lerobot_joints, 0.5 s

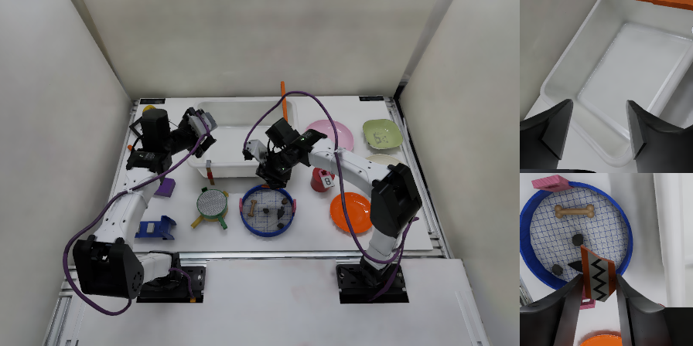R joints 42 102 84 -48 -18 -31, 271 -9 135, 9 49 -87, 98 -21 -2, 33. L joints -6 69 59 -13 36 40, 362 183 276, 68 -67 -31, -73 -55 -41, 57. Camera -201 36 959, 52 0 -85, -1 -100 0
{"right_j1.pos": 42.2, "right_j2.pos": 101.8, "right_j3.pos": 83.8, "right_j4.pos": -47.7, "right_j5.pos": -18.1, "right_j6.pos": -30.8, "right_grip.pos": 38, "left_j1.pos": -6.2, "left_j2.pos": 69.2, "left_j3.pos": 58.8, "left_j4.pos": -13.2, "left_j5.pos": 35.8, "left_j6.pos": 40.0, "left_grip.pos": 66}

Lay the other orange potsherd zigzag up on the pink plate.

{"right_j1.pos": 33.1, "right_j2.pos": 104.7, "right_j3.pos": 98.6, "right_j4.pos": -56.4, "right_j5.pos": -12.1, "right_j6.pos": -20.0, "right_grip.pos": 0, "left_j1.pos": -6.2, "left_j2.pos": 69.2, "left_j3.pos": 58.8, "left_j4.pos": -13.2, "left_j5.pos": 35.8, "left_j6.pos": 40.0, "left_grip.pos": 66}
